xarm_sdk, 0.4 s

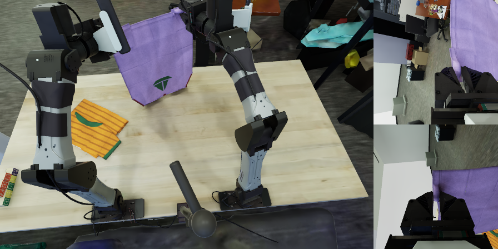R 556 -54 441, 88 42 -21, -19 -9 -98, 11. L 454 159 447, 85 -38 -37, -47 -21 -86, 12. Camera -112 -20 851, 48 -3 -87, -8 -100 -1
right.set_servo_cartesian([555.9, -53.9, 440.9, -102.0, 0.1, -64.6])
right.set_gripper_position(104)
left.set_servo_cartesian([454.0, 158.6, 447.3, -113.3, -20.9, -105.3])
left.set_gripper_position(106)

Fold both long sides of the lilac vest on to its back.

right.set_servo_cartesian([556.0, -54.8, 438.8, -102.2, 0.2, -64.7])
right.set_gripper_position(0)
left.set_servo_cartesian([453.9, 158.6, 447.0, -113.4, -20.9, -105.3])
left.set_gripper_position(0)
